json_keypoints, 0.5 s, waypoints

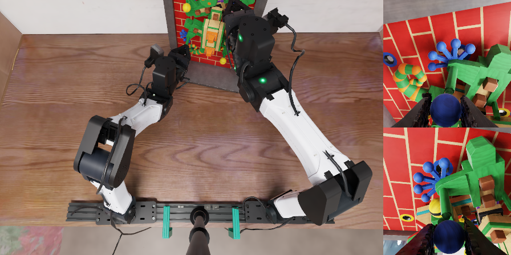R 485 -83 413, 99 9 -7, -5 -17 -98, 23. L 517 49 204, 93 -33 -19, 12 -23 97, 23. Camera 0 21 873, 34 1 -94, 0 -100 -1
{"right": {"points": [366.2, -93.4, 421.6, 486.5, -78.8, 434.8, 484.3, -86.3, 392.2]}, "left": {"points": [406.1, 87.8, 226.4, 519.7, 43.7, 224.5, 514.7, 53.5, 183.0]}}

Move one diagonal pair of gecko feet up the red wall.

{"right": {"points": [367.6, -91.6, 427.4, 487.4, -76.7, 437.4, 486.4, -82.1, 405.8]}, "left": {"points": [408.5, 86.8, 231.0, 521.9, 44.4, 226.7, 518.7, 51.4, 195.2]}}
